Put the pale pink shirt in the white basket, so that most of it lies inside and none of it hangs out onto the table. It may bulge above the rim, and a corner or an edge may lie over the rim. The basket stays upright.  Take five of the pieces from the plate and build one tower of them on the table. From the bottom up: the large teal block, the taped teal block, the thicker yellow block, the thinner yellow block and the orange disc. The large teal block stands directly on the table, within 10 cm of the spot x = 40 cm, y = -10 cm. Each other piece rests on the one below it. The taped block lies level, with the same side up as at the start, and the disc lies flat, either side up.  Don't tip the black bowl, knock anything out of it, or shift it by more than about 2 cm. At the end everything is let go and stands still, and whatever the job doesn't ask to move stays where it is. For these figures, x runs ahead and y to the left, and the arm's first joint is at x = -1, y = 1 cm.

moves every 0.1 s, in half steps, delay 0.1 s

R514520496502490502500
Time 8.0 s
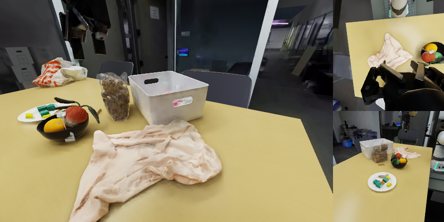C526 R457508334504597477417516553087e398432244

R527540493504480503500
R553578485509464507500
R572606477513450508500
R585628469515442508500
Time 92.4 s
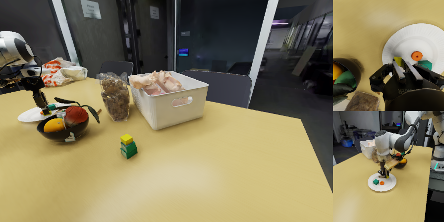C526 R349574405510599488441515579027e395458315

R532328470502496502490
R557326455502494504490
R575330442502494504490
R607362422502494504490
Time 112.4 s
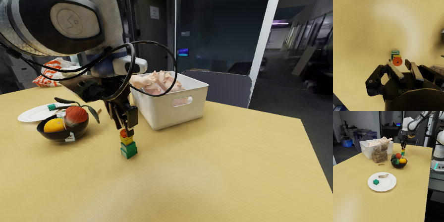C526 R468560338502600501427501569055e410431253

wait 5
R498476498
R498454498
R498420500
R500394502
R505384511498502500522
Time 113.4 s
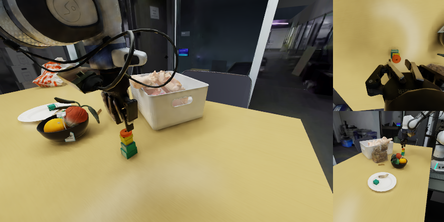C526 R468552339502600502427500568055e408432249

R510384519498502500522
R511404523498502500531
R511426523496502502522
R506460515496502502513
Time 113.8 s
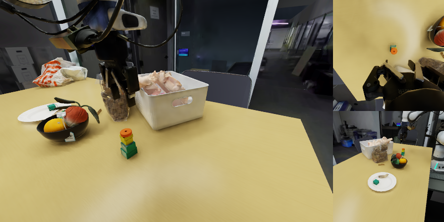C526 R470536342503600503427500568079e405432244

R499484510
R495500505
R494506503
R494508503
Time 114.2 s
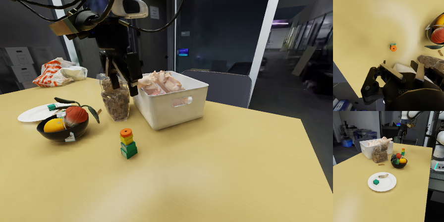C526 R471532343504600503427501568088e405432244

R494508503
R495506505
R497504504
R497502504
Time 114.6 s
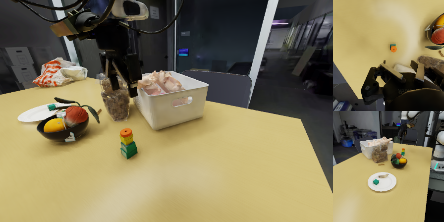C526 R471533343503600501427501569088e406432245

R499500504
hold
hold
hold
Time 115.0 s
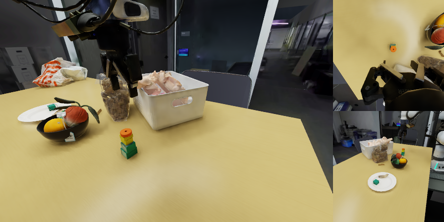C526 R471533343502600501428501569088e406432246

hold
hold
hold
hold
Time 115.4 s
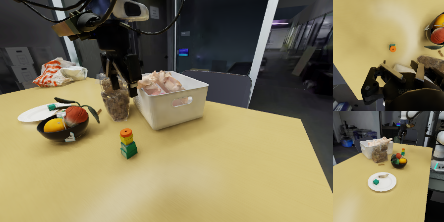C526 R471533344502600501428501569088e406432246

hold
hold
hold
hold
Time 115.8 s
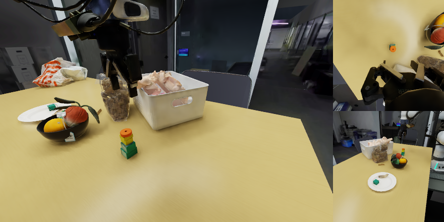C526 R471533344502600501428501569088e406432246

hold
hold
hold
hold
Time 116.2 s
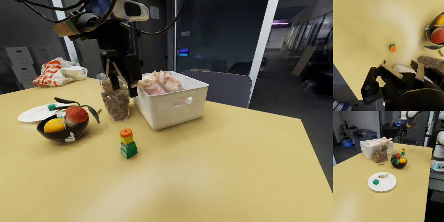C526 R471533344502600501428501569088e406432246

hold
hold
hold
hold
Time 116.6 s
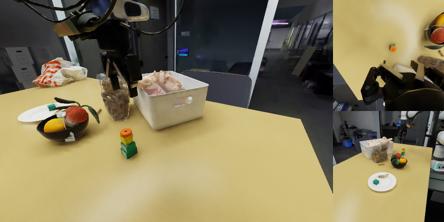C526 R471533343502600501428501569088e406432246

done
